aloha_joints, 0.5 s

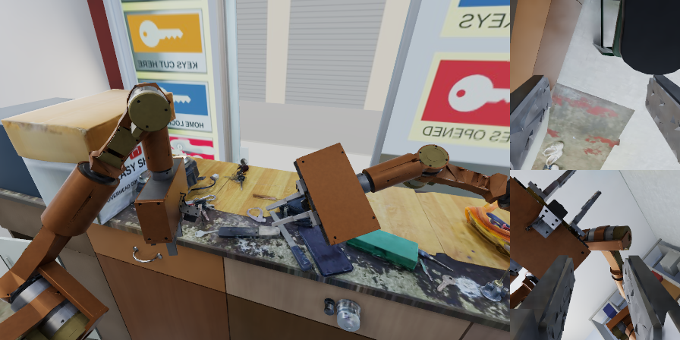R joints 36 44 15 -90 133 45 79, 743 -38 187, -10 93 -35, -67 -32 -67, 21. L joints -34 89 -58 -75 -50 138 20, 768 161 102, 0 0 -100, -100 -7 0, 42. Base. Camera 397 1 460, 88 0 -47, 0 -100 0
[-0.593, 1.554, -1.009, -1.313, -0.873, 2.407, 0.341, 0.50, 0.622, 0.763, 0.268, -1.573, 2.325, 0.782, 1.375, 0.26, 0.000, 0.000, 0.000]

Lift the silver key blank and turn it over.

[-0.593, 1.554, -1.009, -1.313, -0.873, 2.407, 0.341, 0.50, 0.622, 0.763, 0.268, -1.574, 2.325, 0.782, 1.375, 0.25, 0.017, -0.018, 0.016]
